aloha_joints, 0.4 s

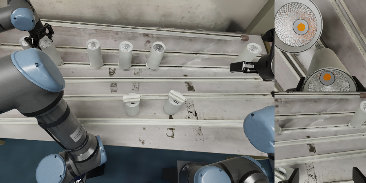R joints -73 -53 -112 -78 81 16, 370 -374 413, 47 -3 -88, -2 -100 2, 88. L joints -60 -112 -84 -74 94 -30, 609 526 186, -3 6 -100, 86 -50 -6, 76. Camera 35 -9 892, 42 2 -91, 7 -100 2
[-1.043, -1.953, -1.459, -1.299, 1.640, -0.522, 0.87, -1.270, -0.928, -1.952, -1.370, 1.407, 0.277, 1.00]

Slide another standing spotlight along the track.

[-1.088, -1.931, -1.485, -1.297, 1.640, -0.567, 0.41, -1.270, -0.928, -1.952, -1.370, 1.407, 0.277, 1.00]
